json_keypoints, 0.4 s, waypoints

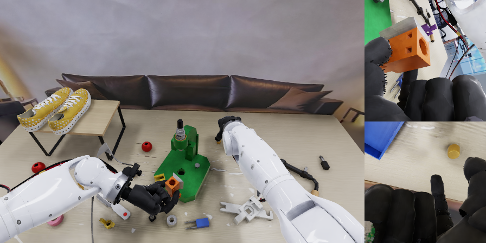R 661 -178 52, 18 30 -94, -86 52 0, 34, tips -46 -124 197, -25 -163 197, -42 -128 96, -29 -131 86, -8 -124 83. L 387 24 107, 64 -59 -49, -68 -74 0, 29, tips -16 133 201, -10 166 186, -28 134 93, -16 135 89, 2 128 78. Camera 83 -17 686, 72 1 -69, 1 -100 -1
{"right": {"points": [639.5, -213.4, 164.5, 683.9, -191.4, 51.9, 637.8, -163.6, 52.1], "thumb": [-46.3, -123.5, 197.0], "index": [-25.4, -162.6, 197.5], "middle": [-42.2, -128.0, 96.1], "ring": [-28.7, -131.3, 86.2], "little": [-8.1, -123.9, 83.5]}, "left": {"points": [309.4, 94.7, 165.3, 370.1, 5.9, 106.9, 403.0, 41.7, 106.7], "thumb": [-16.4, 133.3, 200.6], "index": [-10.5, 165.7, 185.5], "middle": [-28.4, 133.9, 92.9], "ring": [-16.0, 135.2, 89.2], "little": [2.2, 127.8, 77.7]}}

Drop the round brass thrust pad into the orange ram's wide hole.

{"right": {"points": [642.5, -206.8, 136.9, 687.6, -185.6, 24.1, 639.0, -156.3, 24.5], "thumb": [-46.1, -123.7, 197.0], "index": [-25.2, -162.4, 197.4]}, "left": {"points": [309.4, 94.7, 165.3, 379.7, 16.3, 106.8, 393.4, 31.3, 106.8], "thumb": [-16.8, 133.9, 200.5], "index": [-10.6, 166.0, 185.7]}}
